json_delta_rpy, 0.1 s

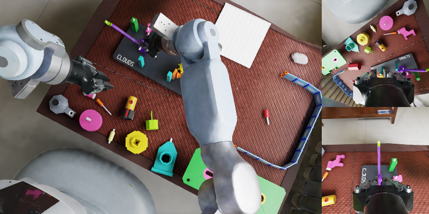R 558 47 82, 2 56 -83, 100 -3 0, 11. L 377 33 258, 21 -38 -90, 54 81 -22, 21. Camera 266 -169 1118, 13 7 -99, 45 -89 0

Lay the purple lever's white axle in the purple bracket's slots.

{"right": {"position": {"x": -1.0, "y": 1.1, "z": 0.1}, "grip": 0.00}, "left": {"position": {"x": 0.4, "y": -0.4, "z": -0.2}}}
